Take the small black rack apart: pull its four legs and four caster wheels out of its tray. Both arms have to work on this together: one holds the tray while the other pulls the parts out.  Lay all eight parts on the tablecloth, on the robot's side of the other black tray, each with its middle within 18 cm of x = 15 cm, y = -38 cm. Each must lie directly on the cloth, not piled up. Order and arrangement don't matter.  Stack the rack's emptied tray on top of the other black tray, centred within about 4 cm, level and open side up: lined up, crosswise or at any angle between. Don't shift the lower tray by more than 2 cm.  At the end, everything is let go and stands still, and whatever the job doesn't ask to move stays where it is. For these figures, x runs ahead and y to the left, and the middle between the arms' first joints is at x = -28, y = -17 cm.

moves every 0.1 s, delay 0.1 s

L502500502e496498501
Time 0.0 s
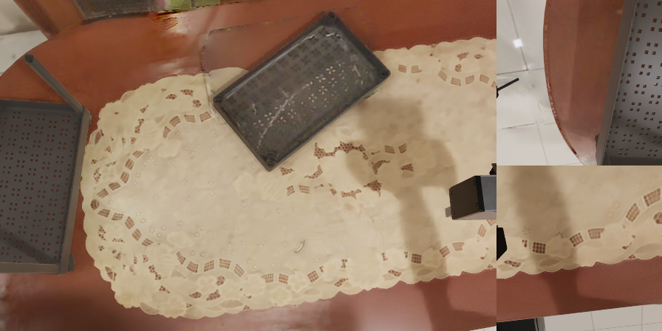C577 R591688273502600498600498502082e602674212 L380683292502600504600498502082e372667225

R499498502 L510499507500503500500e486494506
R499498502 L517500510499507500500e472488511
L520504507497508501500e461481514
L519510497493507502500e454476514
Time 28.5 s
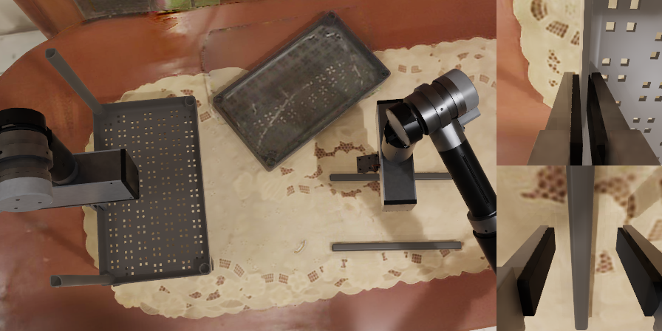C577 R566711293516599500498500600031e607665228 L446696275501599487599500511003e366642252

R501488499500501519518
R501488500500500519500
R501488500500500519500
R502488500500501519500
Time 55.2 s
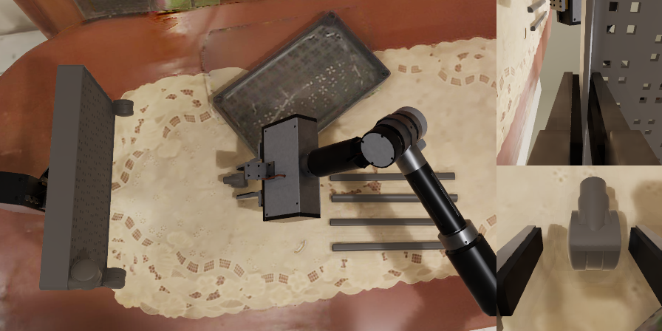C577 R500715288441581499499501600044e602670224 L449690275599499489499400500003e354674199

R500494500
R500489500
R500487500500500500523
R500486501500500500523
R500485501500500500506
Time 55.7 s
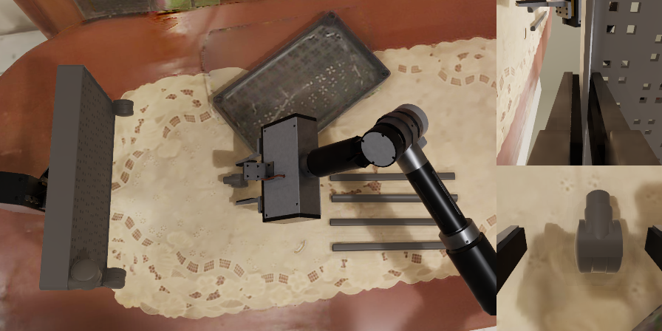C577 R500711288441581498498501600064e602669224 L449690275599499489499400500003e354674199

R500488500
R500494500
hold
hold
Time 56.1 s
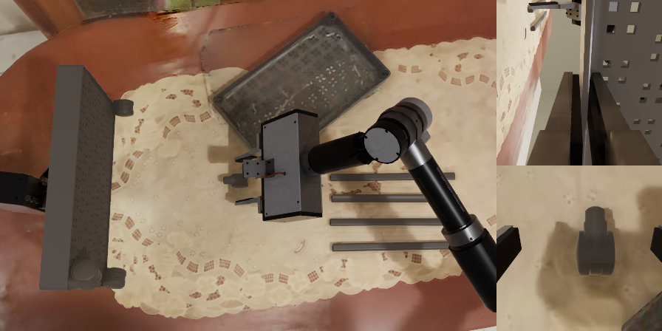C577 R500707288441581498498501600067e601668226 L449690275599499489499400500003e354674199

hold
R491496507500500502500e494498506
R469484524500500506500e479492520
R444470542500500511500e461483536
R428458550500500513500e450474544
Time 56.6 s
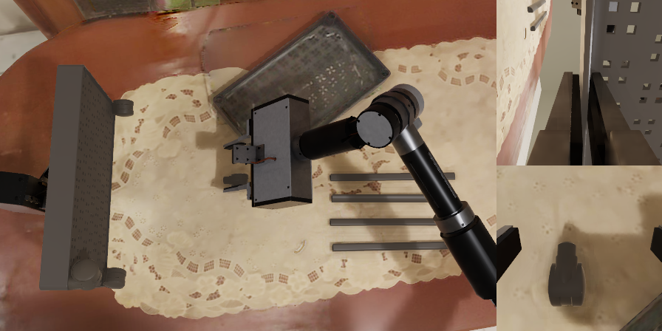C577 R488701298434575498499501600067e593664233 L449690275599499489499400500003e354674199

R426454548501500513500e447469543
R439460537501499510500e456471532
R460474523500499506500e470479521
R485489507e489492507
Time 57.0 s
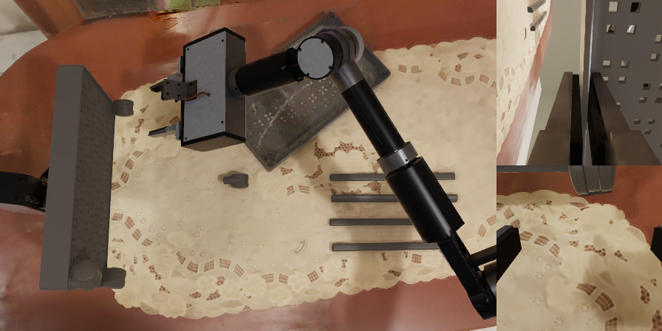C577 R462684313423564499499501600067e577655246 L449690275599499489499400500003e354674199

R497498501
hold
hold
hold
R495503499500500500488
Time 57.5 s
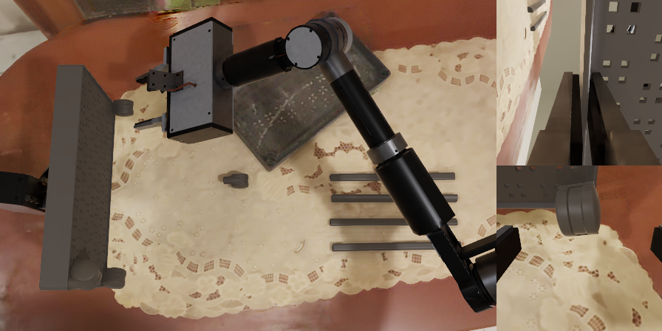C577 R461684314423564498498501600067e574653248 L449690275599499489499400500003e354674199

R490506499500500500488
R488507498500500500495
R488507498
R489506499
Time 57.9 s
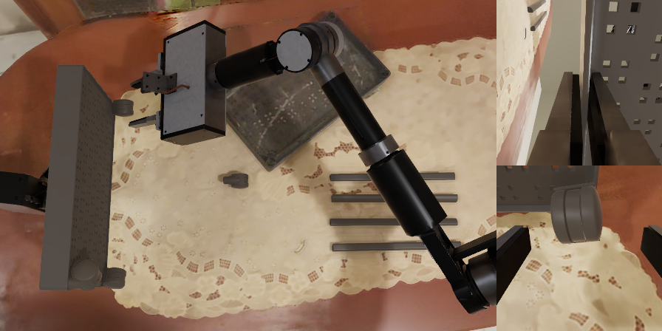C577 R458686314423564499499501600056e572653247 L449690275599499489499400500003e354674199

R490505498
R491505498e488502496
R493504499e490503495
R496501499500500500460
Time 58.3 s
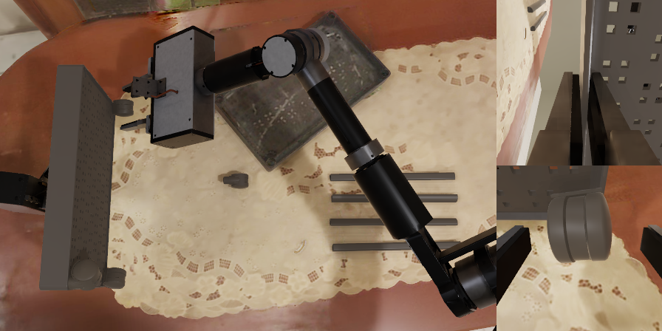C577 R454689313423564499499500600056e568653246 L449690275599499489499400500003e354674199

R499500500500500500460
R500500500500500500469
R500500500500500500476
R500500500500500500476
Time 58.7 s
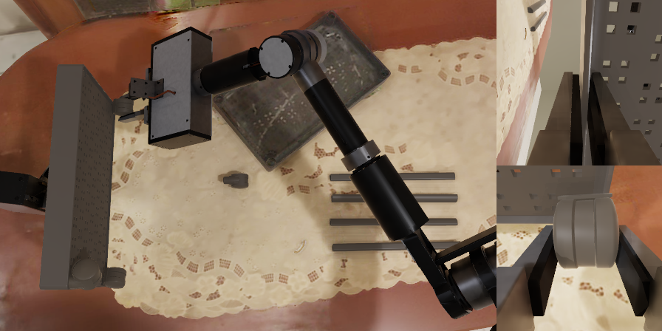C577 R454689313423564499499500600025e568654246 L449690276599499490499400500003e354674199

R500500500500500500476
R503500500
R506500500
R507500500
R506500500
R506500500
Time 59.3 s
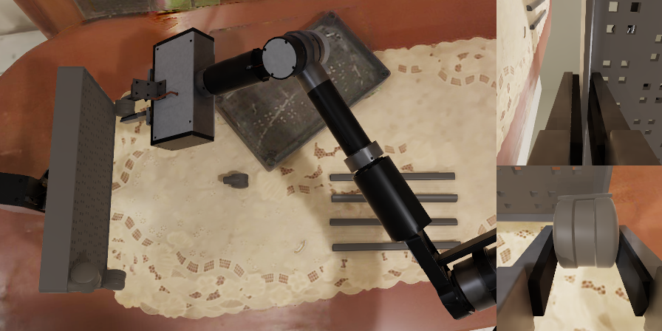C577 R455689312423564498498500600025e569654246 L449690275599498489498400499003e354674199

R506500501
R505501501
R504501500
R504500500
